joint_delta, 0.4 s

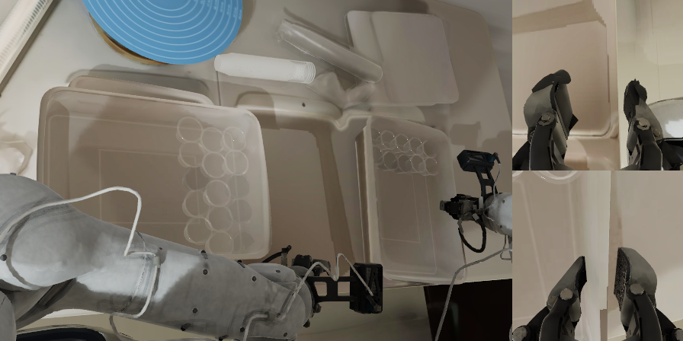R joints -41 -16 20 -32 -13 -27 32, 315 -790 40, 31 -24 -92, -15 -97 20, 28. L joints 20 -105 19 -85 38 16 -30, 180 -326 123, 9 -77 -63, -98 5 -21, 48. Camera 165 199 851, 24 -51 -83, -15 -86 49

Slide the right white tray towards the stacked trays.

R509502504484523490546497 L500500500500500500500501
